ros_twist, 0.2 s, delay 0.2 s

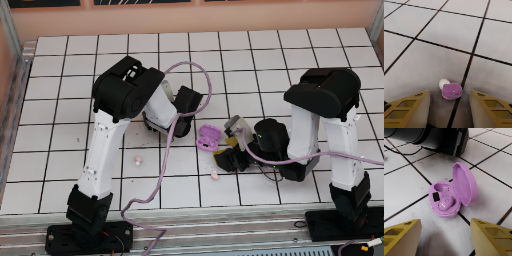R 245 -33 27, 59 69 -42, 76 -65 0, 54. L 405 139 12, 80 31 -51, 35 -94 -2, 38. Camera -672 116 1124, 67 -5 -74, -7 -100 0

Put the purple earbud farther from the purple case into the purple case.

right_twist: {linear: {x: 0.000, y: 0.000, z: 0.000}, angular: {x: 0.00, y: 0.00, z: 0.00}}
right_gripper: {position: 0.054}
left_twist: {linear: {x: -0.002, y: 0.000, z: 0.000}, angular: {x: 0.01, y: 0.01, z: 0.01}}
left_gripper: {position: 0.038}
